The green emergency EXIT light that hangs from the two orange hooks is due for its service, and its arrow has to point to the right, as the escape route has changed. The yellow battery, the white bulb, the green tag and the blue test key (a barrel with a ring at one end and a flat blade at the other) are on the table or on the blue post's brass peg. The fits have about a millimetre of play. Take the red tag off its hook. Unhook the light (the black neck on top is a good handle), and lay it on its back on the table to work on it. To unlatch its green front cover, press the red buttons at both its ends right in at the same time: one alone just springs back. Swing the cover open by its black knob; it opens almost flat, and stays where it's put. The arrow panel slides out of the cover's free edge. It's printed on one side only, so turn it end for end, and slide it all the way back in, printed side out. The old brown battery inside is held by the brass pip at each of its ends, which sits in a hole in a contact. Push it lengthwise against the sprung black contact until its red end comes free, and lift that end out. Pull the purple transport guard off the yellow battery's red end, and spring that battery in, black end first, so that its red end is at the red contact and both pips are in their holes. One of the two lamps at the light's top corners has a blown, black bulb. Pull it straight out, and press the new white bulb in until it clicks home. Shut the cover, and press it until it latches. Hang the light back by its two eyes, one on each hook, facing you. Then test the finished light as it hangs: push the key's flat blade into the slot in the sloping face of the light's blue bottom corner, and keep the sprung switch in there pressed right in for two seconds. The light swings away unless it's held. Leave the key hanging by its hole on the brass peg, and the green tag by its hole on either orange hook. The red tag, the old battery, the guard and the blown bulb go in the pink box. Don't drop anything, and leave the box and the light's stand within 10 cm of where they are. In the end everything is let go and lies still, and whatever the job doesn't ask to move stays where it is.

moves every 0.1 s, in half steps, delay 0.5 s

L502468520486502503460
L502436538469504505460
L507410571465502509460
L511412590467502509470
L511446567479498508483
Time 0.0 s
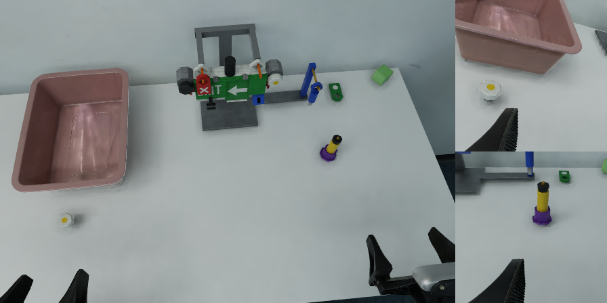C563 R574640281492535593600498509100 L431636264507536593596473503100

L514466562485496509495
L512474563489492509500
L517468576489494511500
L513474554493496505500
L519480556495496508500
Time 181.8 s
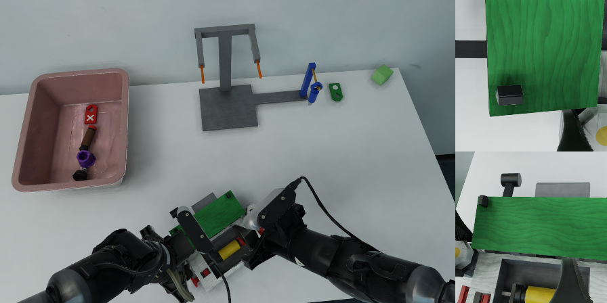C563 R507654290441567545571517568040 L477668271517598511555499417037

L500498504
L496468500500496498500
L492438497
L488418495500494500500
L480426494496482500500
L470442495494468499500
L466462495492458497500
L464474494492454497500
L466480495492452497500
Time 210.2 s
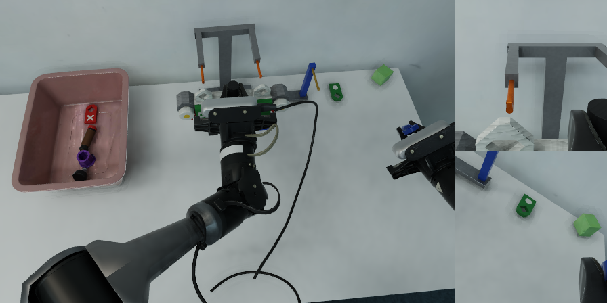C563 R588638332491540591581450530018 L502624346495507600600501505022

L499500510
L500500520
L499500530
L501508532
L504520522496502504490
L496520516
L493520511
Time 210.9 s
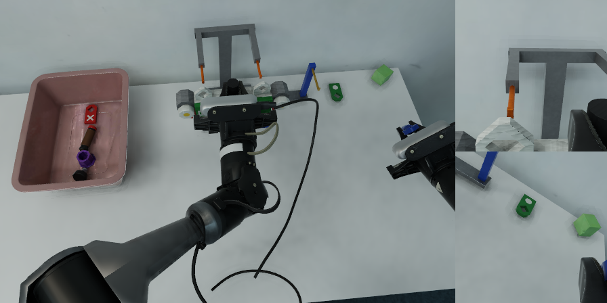C563 R588638332491540591581450530018 L502622347495506600600500505022

L493520511
L493520513
L490520515
L490518517
L490518517
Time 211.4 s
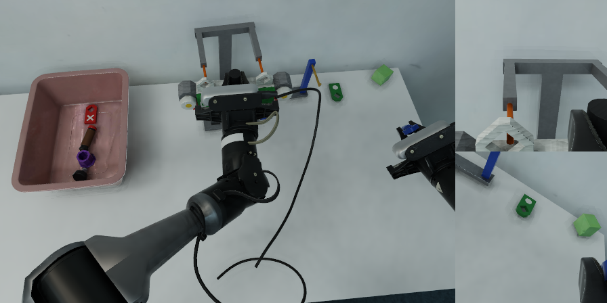C563 R588638332491540591581450530018 L503620350496505600600499504022

L488516517
L490514515
L499512512
L499512514
L498514516
L500514518
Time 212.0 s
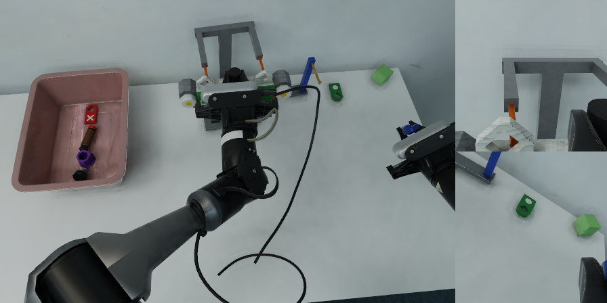C563 R588638332491540591581450530018 L503621352496505600600499504022

L500516518
L500516520
L496516516
L497516512
L497518508
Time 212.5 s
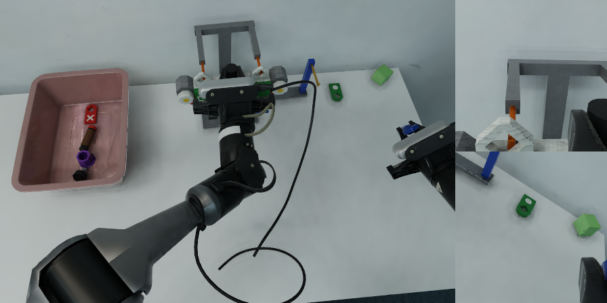C563 R588638332491540591581450530018 L502621354495505600600499505022

L497518508
L497516508
L497516506
L497516506
L498514504
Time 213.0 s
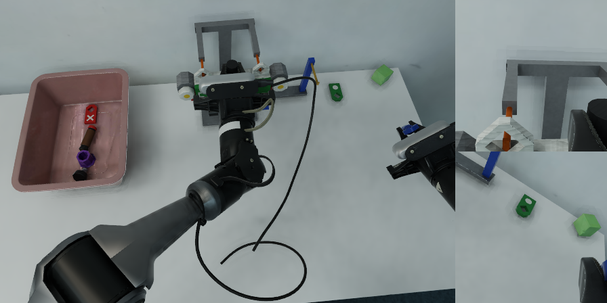C563 R588638332491540591581450530018 L502621356495505600600499505022

L498510502
L500504498
L505500494
L505500494
L505500494
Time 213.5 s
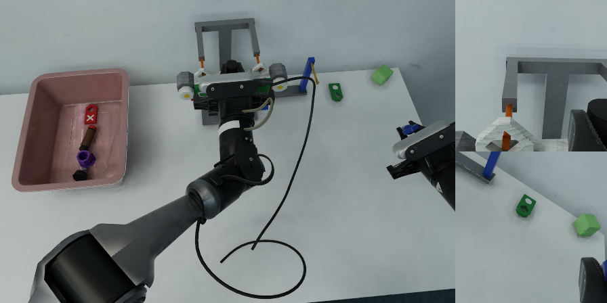C563 R588638332491540591581450530018 L502622357496506600600499504022

L505500494
L502500496
hold
L505498492
L509498489500502500490
L510496485
L510496485498502500490
L507494489
L505492492
L505490494
L505488494
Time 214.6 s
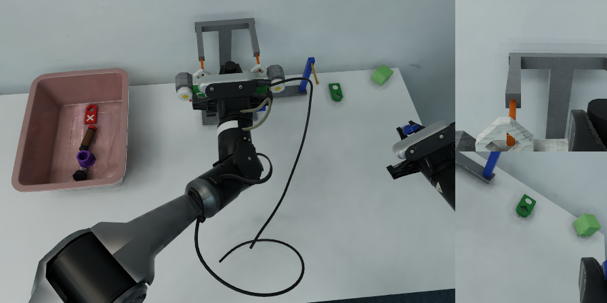C563 R588638332491540591581450530018 L501623357495506600600501505022

L505488494
L504488496
L502492502
L497496508
L497498510
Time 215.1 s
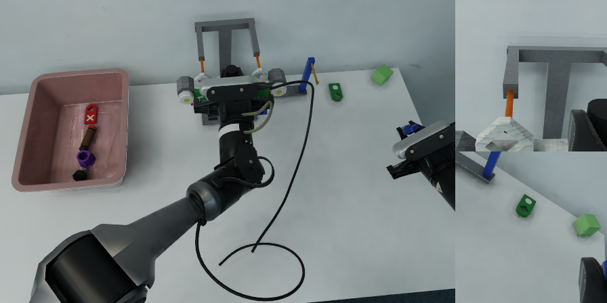C563 R588638332491540591581450530018 L502624356495508600600500505022

L497498512
L499498514
L500500516
L500502518
L498508520
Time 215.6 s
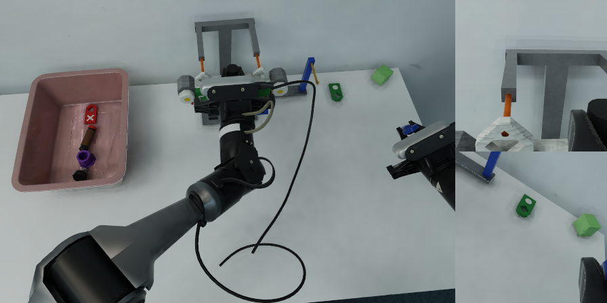C563 R588638332491540591581450530018 L502623355496508600600500504022

L496512522
L496514524
L495514528
L495516530
L493516525
L494518521
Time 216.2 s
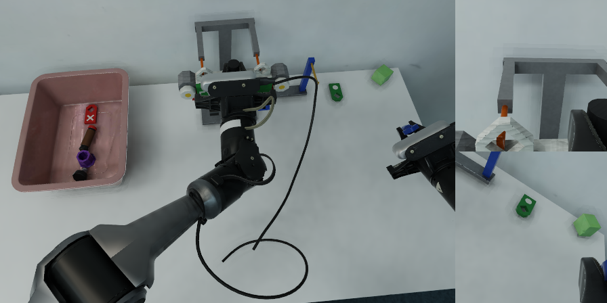C563 R588638332491540591581450530018 L503621357496506600600500504022

L492518517
L492518515
L492518515
L492518515
L493516513
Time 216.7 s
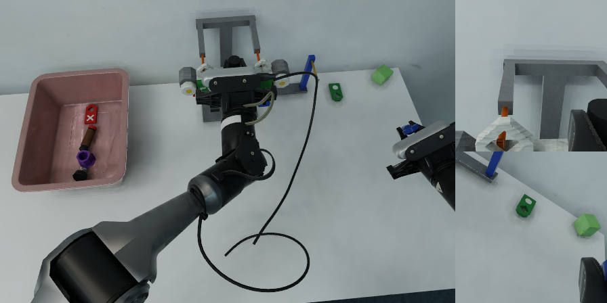C563 R588638332491540591581450530018 L503621359496506600600500504022

L493512509
L495506506
hold
L502494496
L502494496
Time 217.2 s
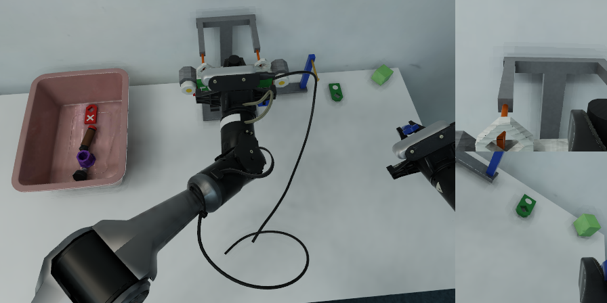C563 R588638332491540591581450530018 L503622360497507600600500503022

L502496496
L502496496
L502496496
L502496496
L500496498
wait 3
L503496494
L507496487500502498490
L508498483
L510500481500506498490
L509498487
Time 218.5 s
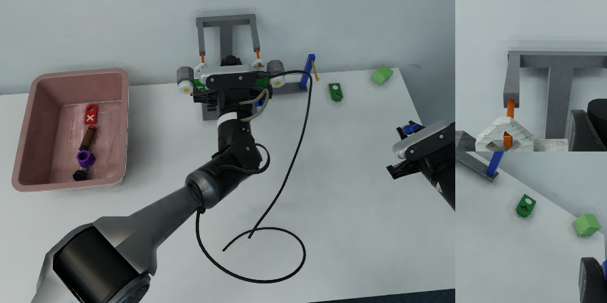C563 R588638332491540591581450530017 L502623361496508600600501504022

L509498491
L507496495
L509494495
L509494495
L509492495
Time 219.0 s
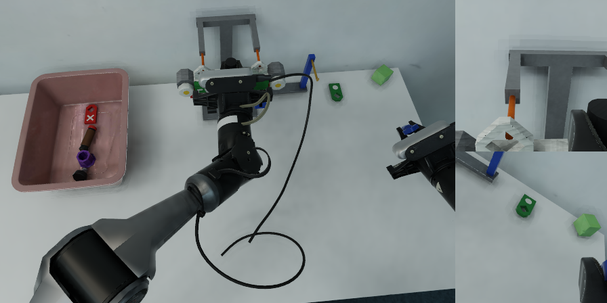C563 R588638332491540591581450530017 L502623359496507600600500504022

L506494501
L502500504
L499502508
L499502510
L499504512
L501504514
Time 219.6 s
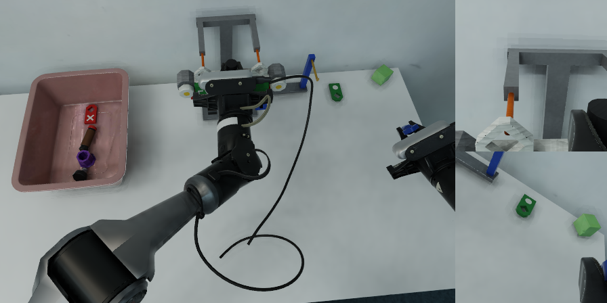C563 R588638332491540591581450530017 L502623359497507600600500503022

L500504516
L498508520
L496512522
L496516524
L495516526
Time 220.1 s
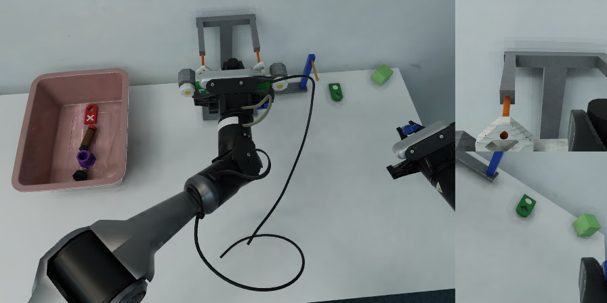C563 R588638332491540591581450530017 L503622359498506600600499502022

L495516528
L494518523
L494520520
L492520515
L493520513
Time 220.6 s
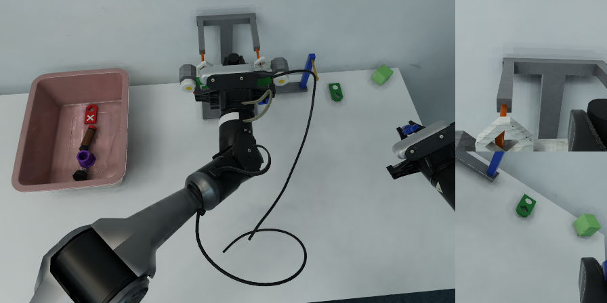C563 R588638332491540591581450530017 L503621361498505600600498502022

L493520513
L493520513
L495518512
L495516508
L495512508
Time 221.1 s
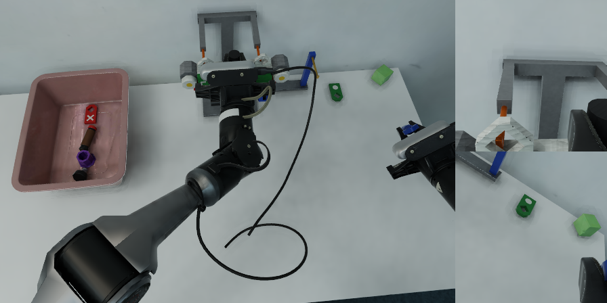C563 R588638332491540591581450530017 L503621362499505600600498501022

L495510506
L495510506
L498508502
L498504498
L499502494496502500490
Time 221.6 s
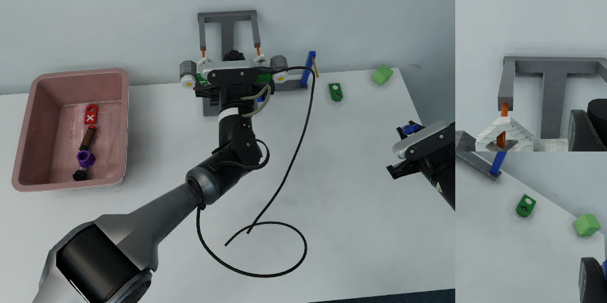C563 R588638332491540591581450530017 L503622363499506600600500501022

L499500490
L499500490
L499494492
L501490492
L503490492
L503488490
L503488490
L500490496
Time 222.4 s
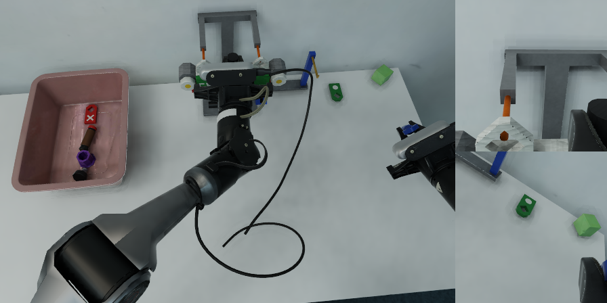C563 R588638332491540591581450530017 L502624363499508600600501501022

L496494504
L495496508
L499496508
L499496510
L499496512
L499498512
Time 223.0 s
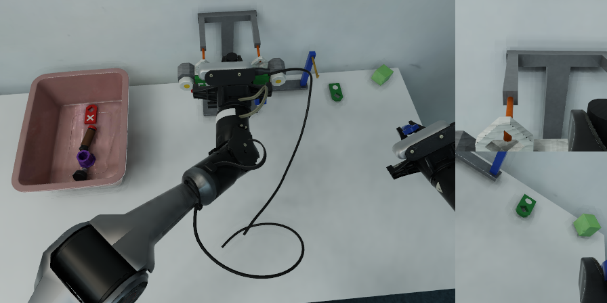C563 R588638332491540591581450530017 L502623363499508600600500501022

L499502514
L498504516
L498506520
L498506520
L498504520
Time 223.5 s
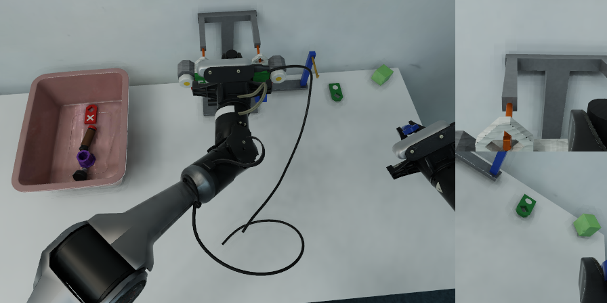C563 R588638332491540591581450530017 L502622364500508600600499500022

L499504514
L499506508
L499506506
L500506504
L500506504
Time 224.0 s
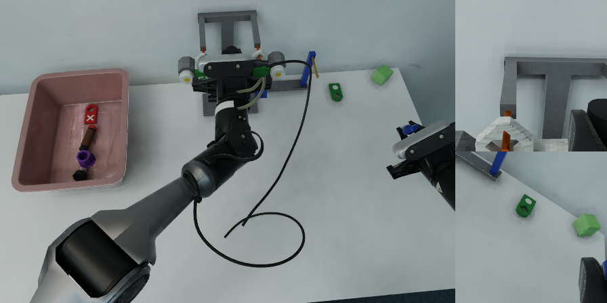C563 R588638332491540591581450530017 L502622366500508600600499500022

L500506504
L500504504
hold
hold
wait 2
L499504510
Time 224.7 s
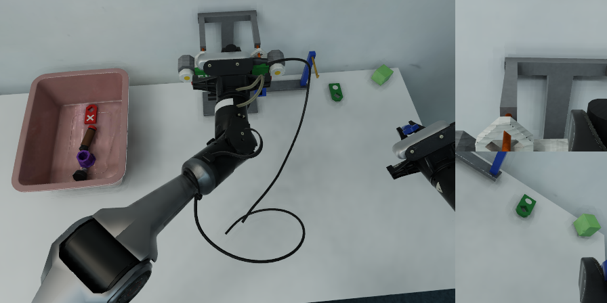C563 R588638332491540591581450530017 L502623368500508600600499500022

L498506520502500500490
R473502513503486494490 L497510526504500500490
R445504527505470486490 L497514526
R451502525505474488490 L500510518
R445496531510468485490 L503510508
R434496534510464483490 L504514504
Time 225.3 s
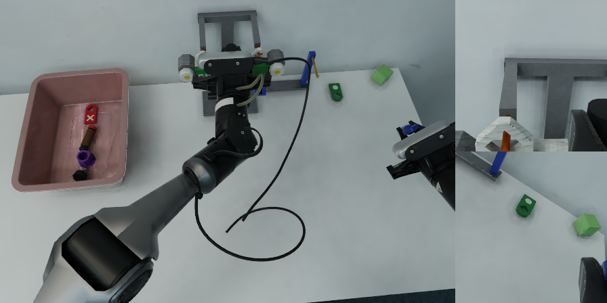C563 R588638332491540591581450530017 L502623369499507600600499501022

R424498541512456479490 L502512502
R417498542512454477490 L502510502
R416498540514454479490 L500510500
R416498540514454479490 L500510500
R418500540512454479490 L500510500498500500517
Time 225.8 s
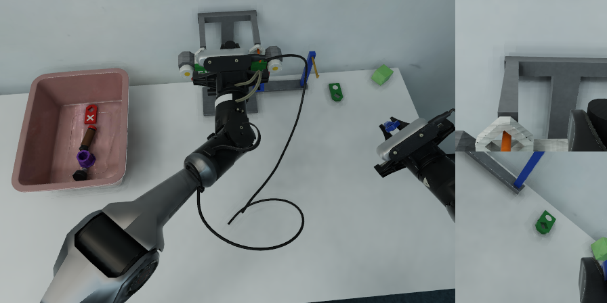C563 R579639336480539590573445541017 L501625372499506600600499501022

R418500540512454479490 L500510500498500500517
R418500538512454479490 L500510500498500500514
R416502536512454479490 L500514500
R422502534512456479490 L503514470
R427502531510460481490 L506510440
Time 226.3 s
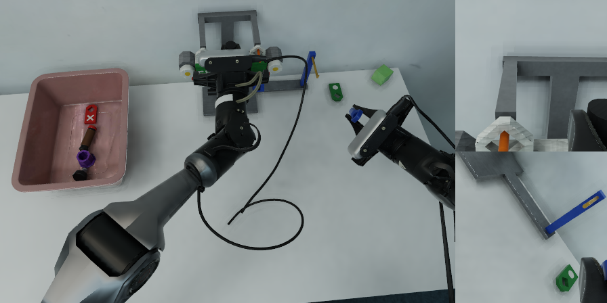C563 R562640344458537583549432555017 L502625373499506600600500501023

R443502524507468487490 L505506434
R443502524505468486490 L507516426
R437502528508466485490 L499534426496500502500
R451500523505474488490 L498536441
R471500511503484492490 L490552463494500501500
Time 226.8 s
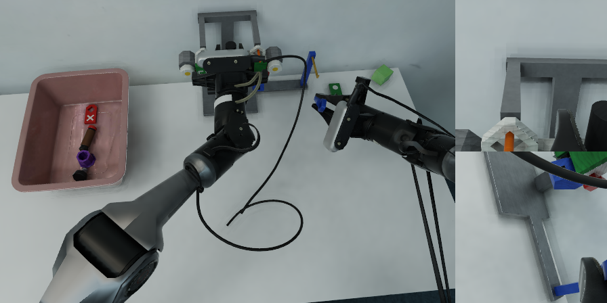C563 R544640352439538569520422560017 L500625371498506600600499502038

R489500505500494498490 L482566480492498501500
R498500504 L475574487490496501500
R500498504 L479564492492496501500
R500498504 L481566492492496503500
R500498504 L480564494492498503500
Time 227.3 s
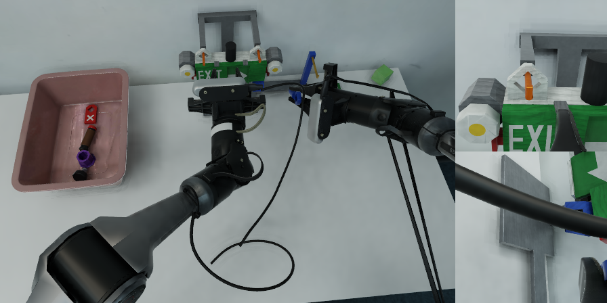C563 R532641357429541557499418558017 L499629359497507600600500503038

R500498504 L482560494492498503500
L484556494492498503500
L487550493492498503500
L487546493494498503500
L488542495494498503500
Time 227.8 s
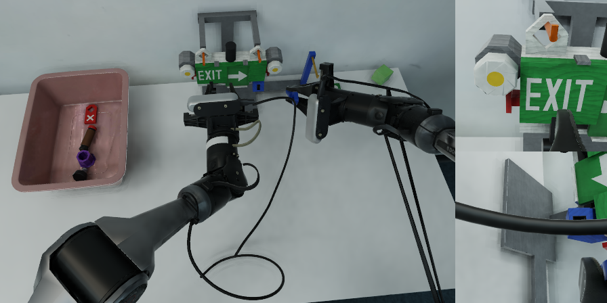C563 R531641357428542556497418558017 L496637356496510599600499504038

L488542495494498503500
L488542495493498505500
L489540493493498505500
L491534493494498503500
L492530495494500503500
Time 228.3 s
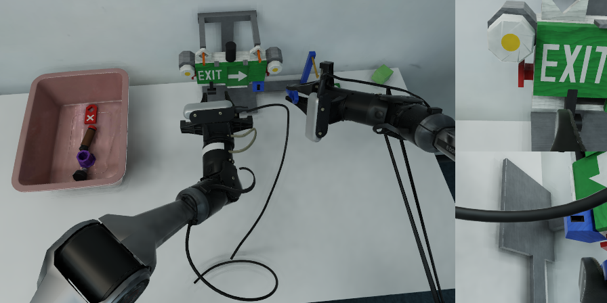C563 R531641357428541556498418558017 L493643356495513599600499505038

L494526495496500504500
L494526495496500504500
L496526496496500504500
L496526496496498504500
L496522496
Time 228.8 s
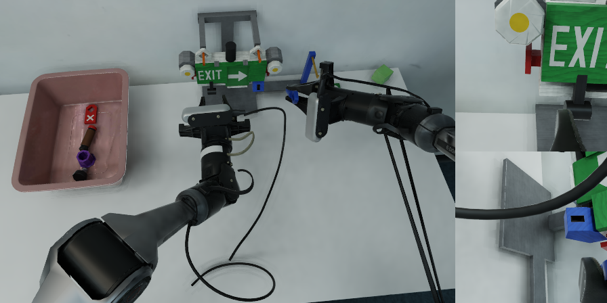C563 R531641357428541556498418558017 L492646355494514599600499506038

L498512496
L498506498
hold
hold
hold
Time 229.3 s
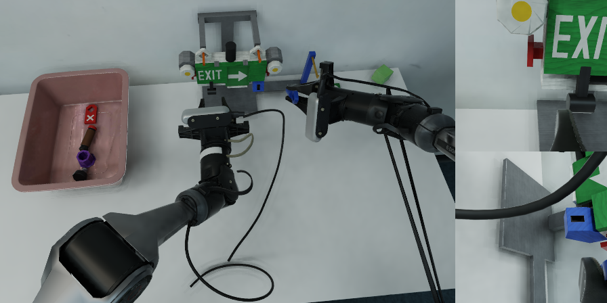C563 R531641357428541556498418558017 L492648355494515599600500506038

hold
hold
hold
L500502518
L499504532500502502500
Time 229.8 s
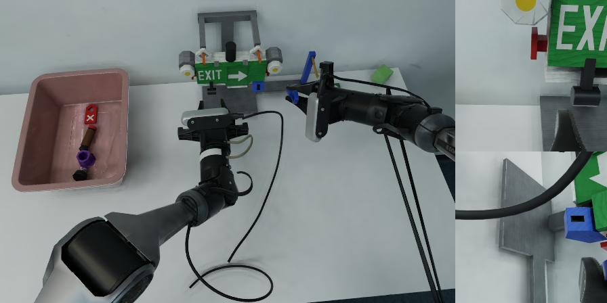C563 R531641357428541556498418558017 L491649355494515599600500506038

L500502536
L500502536
L505500531
L505500527
L506498521
L506496519
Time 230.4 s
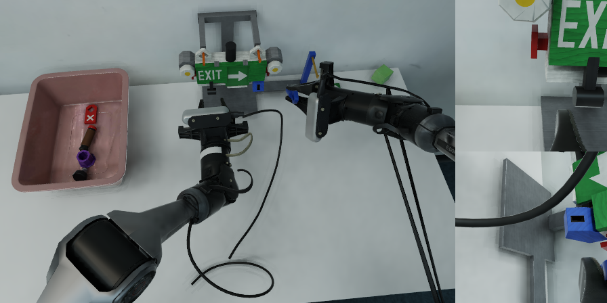C563 R531641357428541556498418558017 L491650357493515599600501507038

L506496521
L506498523
L504498520
L505498515
L505496509
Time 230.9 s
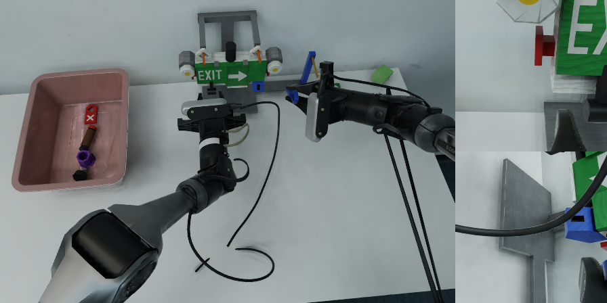C563 R531641357428541556498418558017 L490651362493516599600501507038

L505496507
L506494505
L506494505
L504496504
L502496502500502498462
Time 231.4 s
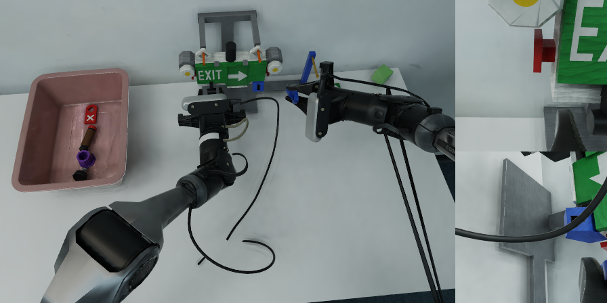C563 R531641357428541556498418558017 L490652365493515599600501507038

L502496502500502500462
L502496500502502500477
L500496500502502500481
L500498500502500500481
L500498498502500500481
